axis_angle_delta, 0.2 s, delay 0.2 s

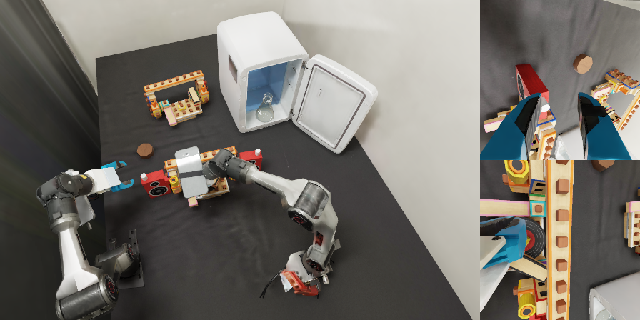R 272 85 75, 25 38 -89, 92 19 34, 0. L 261 311 190, 55 -10 -83, 79 38 48, 45. Camera -191 -45 1030, 51 -3 -86, -3 -100 1

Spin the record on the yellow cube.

right position: 1.7 0.0 -0.7; rotation: 0.18 0.16 -0.97 29.9
left position: 0.0 0.0 0.0; gripper: 4.6
